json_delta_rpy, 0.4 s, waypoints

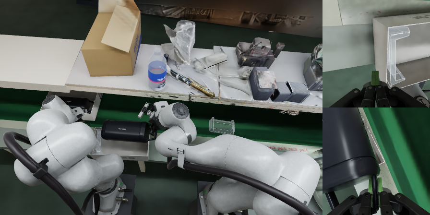R 280 84 269, 21 37 -90, 94 -34 7, 11. L 235 481 126, -15 -26 -95, 5 -96 26, 1. Camera -182 6 1225, 52 4 -85, 9 -100 1

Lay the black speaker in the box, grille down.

{"right": {"position": {"x": 13.5, "y": 15.9, "z": -3.3}, "rotation": {"roll": -6.6, "pitch": 1.5, "yaw": 6.1}, "grip": 0.00}, "left": {"position": {"x": 0.1, "y": 0.8, "z": -1.1}, "rotation": {"roll": -0.2, "pitch": 0.2, "yaw": 0.1}, "grip": 0.00}}
